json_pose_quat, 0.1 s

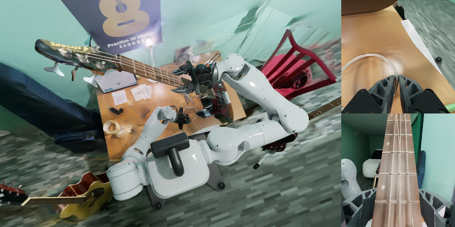R 302 -90 557, 6 100 -4, 100 -6 -1, 53. L 221 -188 22, -24 -64 -73, -94 34 1, 5. Camera 17 8 1245, 23 -7 -97, -31 -95 -1
{"right": {"position": [0.302, -0.090, 0.557], "rotation": [0.475, -0.529, -0.492, -0.502], "gripper": 0.053}, "left": {"position": [0.221, -0.188, 0.022], "rotation": [0.303, 0.533, -0.762, 0.208], "gripper": 0.005}}

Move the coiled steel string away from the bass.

{"right": {"position": [0.304, -0.092, 0.560], "rotation": [0.474, -0.528, -0.490, -0.506], "gripper": 0.012}, "left": {"position": [0.225, -0.170, 0.056], "rotation": [0.303, 0.532, -0.762, 0.212], "gripper": 0.000}}
